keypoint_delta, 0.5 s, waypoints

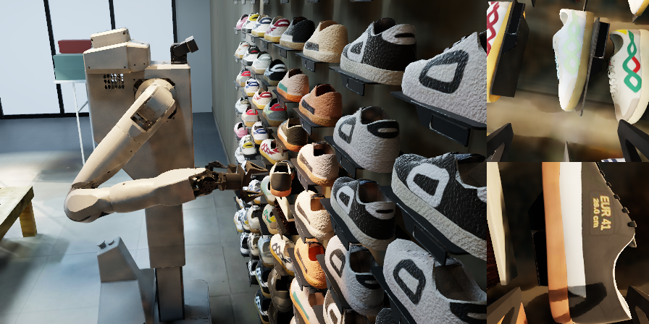R 66 586 1396, 93 16 34, 19 -98 -5, 89. L -88 763 1878, 88 -4 -47, -3 99 -16, 89. Camera 949, 0 34 94, 100 0 0

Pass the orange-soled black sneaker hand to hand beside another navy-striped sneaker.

R537499512501503497501494498 L500500500499505499500496500
